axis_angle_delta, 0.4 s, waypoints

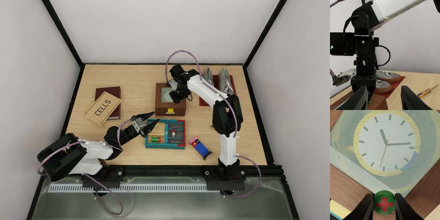R 378 -74 121, 16 16 -97, 60 -80 -3, 23. L 199 38 246, 47 -85 24, -84 -52 -18, 38. Camera -179 -1 961, 50 -1 -86, 0 -100 1

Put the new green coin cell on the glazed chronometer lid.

right position: 0.2 -0.6 -0.4; rotation: -0.53 0.00 -0.85 1.8; gripper: 0.0
left position: -0.1 0.0 0.0; rotation: 0.98 0.21 0.05 0.3; gripper: 3.8
